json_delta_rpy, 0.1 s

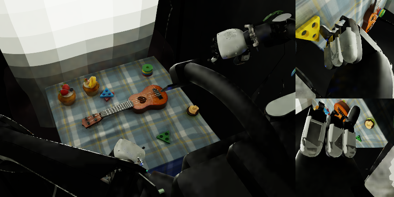R 414 -367 153, 1 0 -100, -45 -90 -1, 58, tips 40 116 72, 44 37 85, 26 79 3, 39 82 -12, 57 74 -22. L 213 120 19, 3 -3 -100, 81 -59 4, 44, tips 23 -106 82, 23 -41 88, 19 -76 14, 35 -75 4, 52 -75 -7. Camera -245 248 857, 62 -29 -73, -42 -91 0

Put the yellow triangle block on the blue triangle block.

{"right": {"grip": 0.65}, "left": {"position": {"x": 0.6, "y": 0.1, "z": 0.1}, "rotation": {"roll": 0.2, "pitch": -0.3, "yaw": 0.0}, "grip": 0.39}}
